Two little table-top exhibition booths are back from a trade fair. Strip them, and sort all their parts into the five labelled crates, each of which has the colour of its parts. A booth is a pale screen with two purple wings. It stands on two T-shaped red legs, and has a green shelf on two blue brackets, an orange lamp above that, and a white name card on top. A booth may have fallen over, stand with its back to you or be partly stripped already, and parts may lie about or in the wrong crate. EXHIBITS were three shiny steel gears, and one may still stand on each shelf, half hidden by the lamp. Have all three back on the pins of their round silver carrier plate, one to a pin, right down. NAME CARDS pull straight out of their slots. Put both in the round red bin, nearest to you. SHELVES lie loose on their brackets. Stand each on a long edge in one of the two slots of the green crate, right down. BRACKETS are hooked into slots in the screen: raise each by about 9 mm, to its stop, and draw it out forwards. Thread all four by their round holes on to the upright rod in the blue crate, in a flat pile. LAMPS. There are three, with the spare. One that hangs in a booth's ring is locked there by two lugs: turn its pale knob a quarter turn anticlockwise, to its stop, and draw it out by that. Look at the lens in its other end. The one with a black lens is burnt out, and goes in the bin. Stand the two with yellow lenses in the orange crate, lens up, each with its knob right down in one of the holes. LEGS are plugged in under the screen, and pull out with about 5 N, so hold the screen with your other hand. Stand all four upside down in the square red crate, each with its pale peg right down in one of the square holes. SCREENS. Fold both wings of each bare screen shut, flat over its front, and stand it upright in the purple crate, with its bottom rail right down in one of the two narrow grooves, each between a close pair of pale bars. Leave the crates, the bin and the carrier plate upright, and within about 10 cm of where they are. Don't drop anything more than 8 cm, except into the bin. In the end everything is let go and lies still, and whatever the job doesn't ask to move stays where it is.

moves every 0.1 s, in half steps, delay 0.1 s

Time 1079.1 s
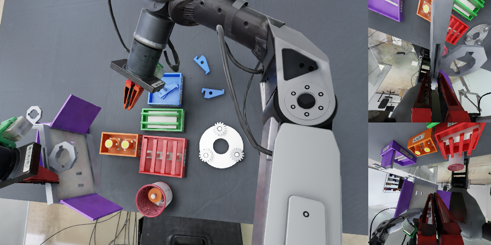C577 R442601277438537430577509437000 L425583233510594468596500530012

R436452511445536527500 L521480471502506501490
R444454510447534528500 L508494491
R460466508457528523500
R471476501466520516500
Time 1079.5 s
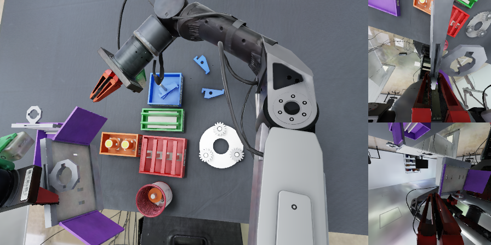C577 R431592278422504438562499422000 L427581231509594468596500527012

R489490502484512506500
hold
hold
R499496502
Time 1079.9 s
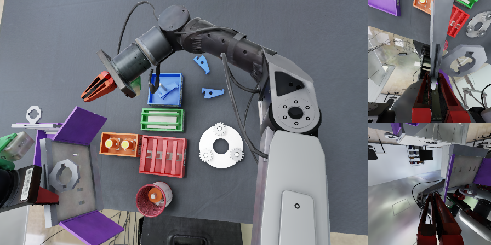C577 R430591278419497442559494419000 L427581231509594468596500527012

R497496501
R497496501
hold
hold
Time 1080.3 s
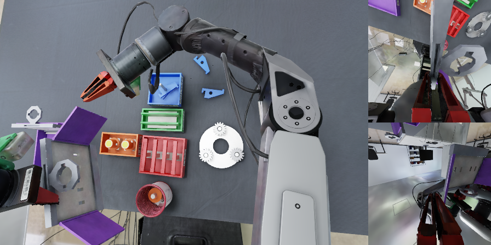C577 R430591278419497442558494419000 L427581231509594468596500528012

hold
R488502490
R475504479
R474504474501500498500
R476504475
